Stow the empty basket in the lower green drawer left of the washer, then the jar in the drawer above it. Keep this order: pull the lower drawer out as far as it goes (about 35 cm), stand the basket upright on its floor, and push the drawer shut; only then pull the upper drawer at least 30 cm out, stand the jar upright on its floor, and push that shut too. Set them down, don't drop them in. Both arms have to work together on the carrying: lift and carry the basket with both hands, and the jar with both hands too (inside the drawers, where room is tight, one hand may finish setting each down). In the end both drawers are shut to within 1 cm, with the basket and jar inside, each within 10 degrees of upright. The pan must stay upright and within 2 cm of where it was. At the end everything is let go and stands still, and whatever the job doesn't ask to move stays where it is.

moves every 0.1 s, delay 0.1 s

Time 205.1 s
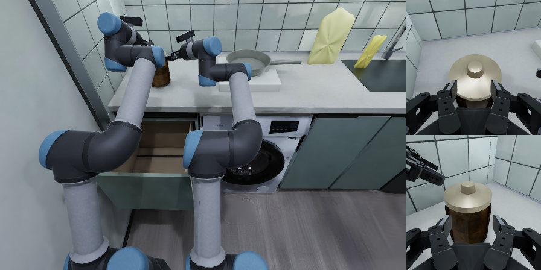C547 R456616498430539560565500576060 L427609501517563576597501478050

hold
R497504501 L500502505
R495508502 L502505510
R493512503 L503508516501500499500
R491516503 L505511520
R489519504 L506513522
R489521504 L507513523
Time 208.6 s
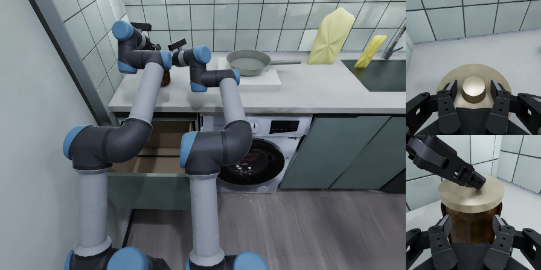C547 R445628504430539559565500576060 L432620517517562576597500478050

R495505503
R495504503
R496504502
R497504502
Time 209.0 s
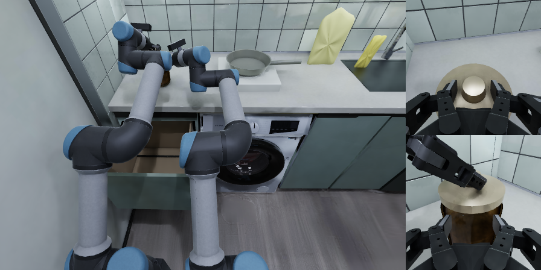C547 R445628505430539559565500576060 L432620517517562576597500478050

R498504502
R498504501
R498503501
R498502501
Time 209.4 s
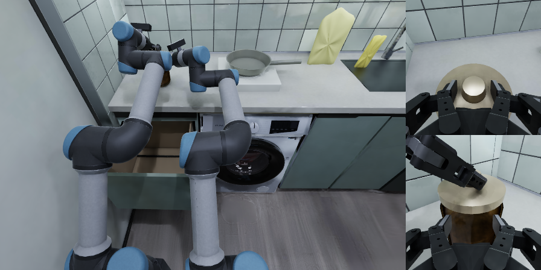C547 R444629505430539559565500576060 L432620517517562576597500478050

hold
hold
hold
hold
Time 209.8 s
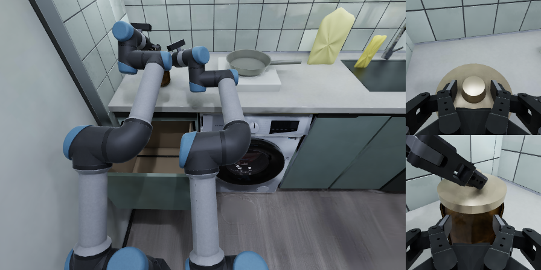C547 R444629505430540559564500576060 L432620517517562576597500478050

hold
L499500499500499500460
L499500499500499500460
L499500499500499500460
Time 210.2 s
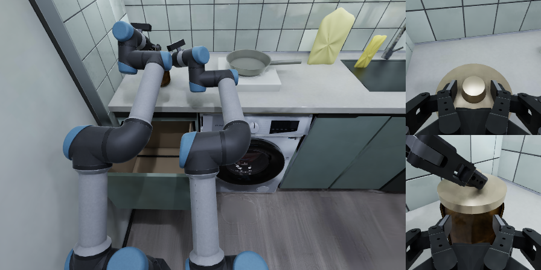C547 R444629505430540559564500576060 L432620518517562576598500478050

hold
L501499498499500500463
L501499498499500500463
L501499498499500500463
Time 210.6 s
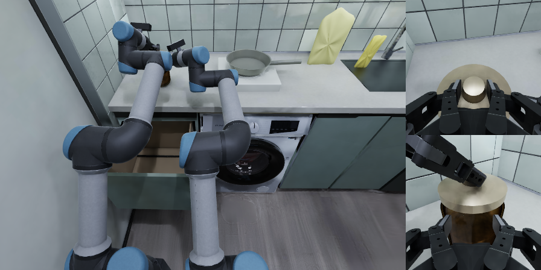C547 R444629505430540559564500576060 L432619517517562577598500478037

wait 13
R499500501
hold
R498500502
R498501502
R497502502
R496503503
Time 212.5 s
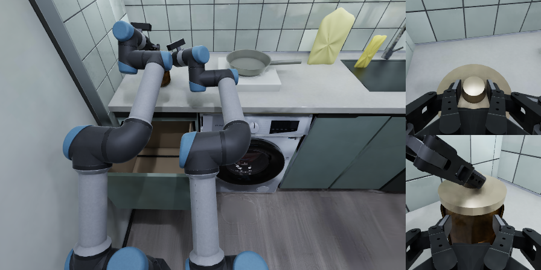C547 R444628505430539559565500576060 L432619517517562577598500478037

R496503503
R495504503
R495504503
R495504503
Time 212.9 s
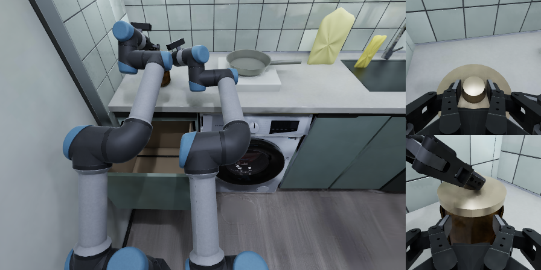C547 R444628506430539559565500576060 L432619517517562577598500478037

R495504502
R495504502
R495504502
R495504503
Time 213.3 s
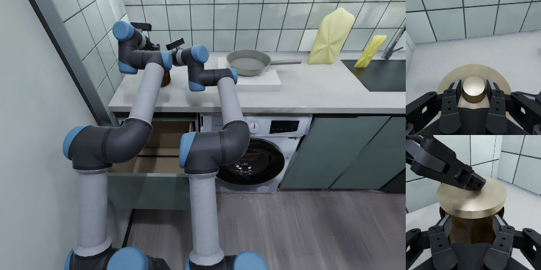C547 R443628506430539559565500576060 L432619517517562577598500478037

R500500500
hold
R501500499
R501501498
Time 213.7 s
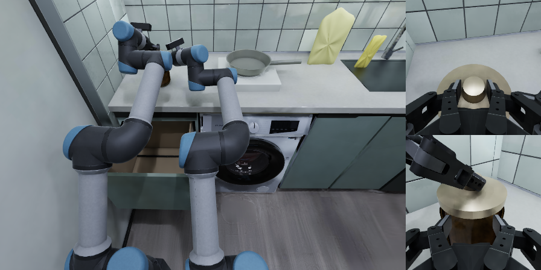C547 R443628506430540559565500576060 L432619517517562577598500479037

R501501498 L501499498
R500500499
R499499500
R498499501
R498499501
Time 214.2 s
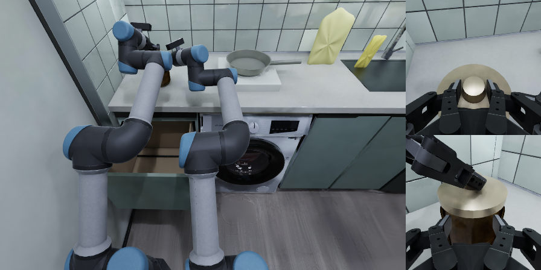C547 R443628506430540559565500576060 L432619517517562577598500479037

R498500502
R498501502
R498502501
R498503501
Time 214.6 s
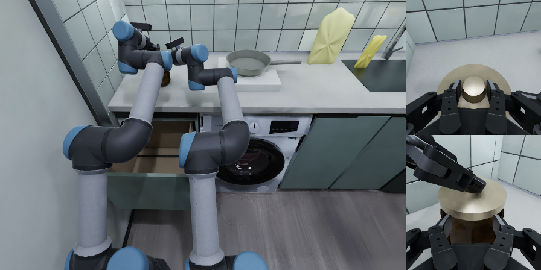C547 R443627506430539559565500576060 L432619517517562577598500479037

R498504501
R498504501
R499503501
R499503500
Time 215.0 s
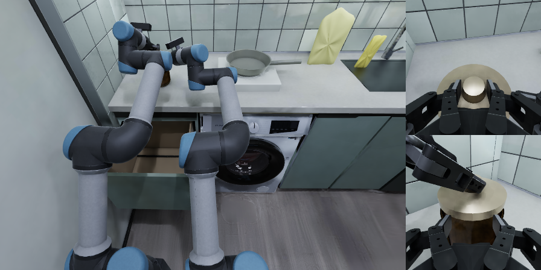C547 R443627506430539559565500576060 L432619517517562577598500479037

R499503500
R498497493 L500494490499499499490
R497491485500498500500 L499488482
R497486477 L498483475499498499490
R497481472500497500500 L498478469499497500490
R497476469501497500500 L498473465
R497473467501496500500 L498469463501497500490
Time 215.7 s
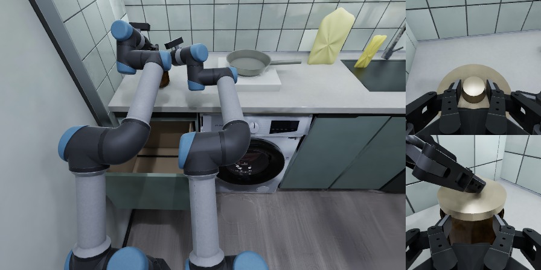C547 R442626502429540558563501577060 L430618513515563576598500481037

R497471466501496500500 L499468463501497500490
R498471466501496500500 L499467462501497499490
R499476474501497500500 L501472470
R500481481 L502478478
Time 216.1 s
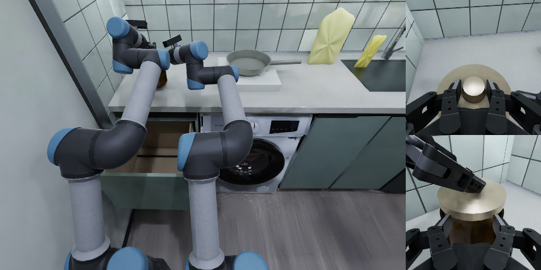C547 R440621495427540555561501579060 L429613506513563577599500484037

R500487488 L503483485
R500490493 L503487490
R501492495 L503489493
R501493496 L504490494
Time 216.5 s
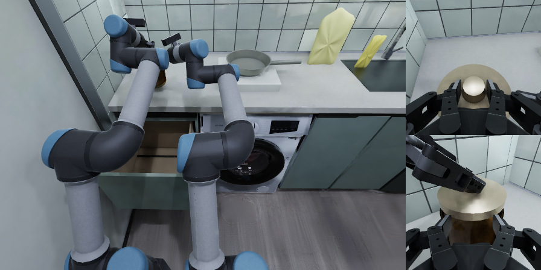C547 R440618492426540554560501580060 L428611502512563577599500485037

R501494497 L504490495
R501494497 L504490495
R500494492502499500500 L503490489501499500490
R500494487501497500500 L502490483501498500490
R500494482501496499500 L501491478500496500490
R500494479501495499500 L501491474500496500490
R500495477501494499500 L502491472500495500490
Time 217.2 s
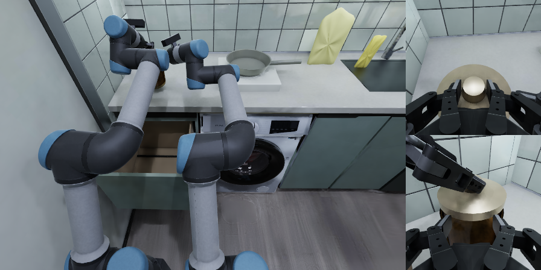C547 R440618490425540553558501581060 L428611500510563577599500487037

R500495476501494499500 L502491472500495500490
R501495478501494500500 L502491474500495500490
R501495478501494500500 L502491473500495499490
R501495478501494500500 L502491473501495499490
